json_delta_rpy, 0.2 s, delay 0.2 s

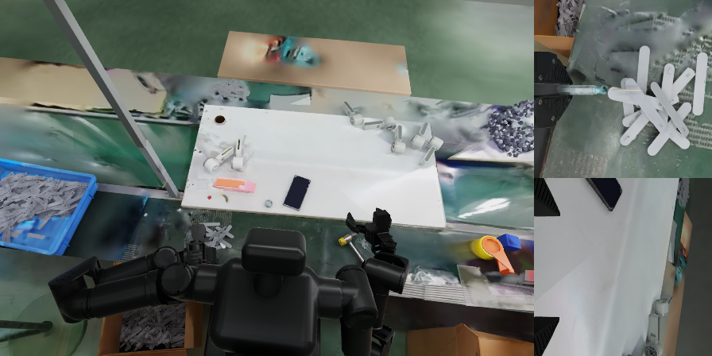R 382 -353 123, 81 18 -56, 25 -97 5, 108. L 125 230 37, 4 1 -100, 22 -98 0, 11. Camera -113 2 1251, 47 3 -88, 9 -100 1

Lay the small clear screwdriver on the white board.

{"left": {"position": {"x": 30.1, "y": -21.1, "z": 7.9}, "rotation": {"roll": -0.1, "pitch": 0.2, "yaw": -2.8}, "grip": 0.00}}
